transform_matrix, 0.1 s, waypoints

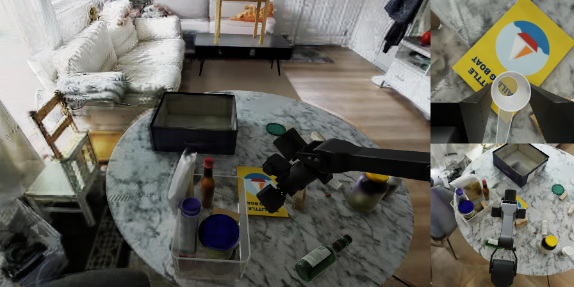R 533 13 47, 41 2 -91, 6 -100 1, 40. Camera 289 462 608, 59 -51 -62, -63 -77 4
matrix: 0.912 0.060 0.406 0.533 0.057 -0.998 0.020 0.013 0.407 0.005 -0.913 0.047; gripper: 0.040

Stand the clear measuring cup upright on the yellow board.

matrix: 0.911 0.062 0.408 0.533 0.059 -0.998 0.020 0.013 0.408 0.006 -0.913 0.047; gripper: 0.062
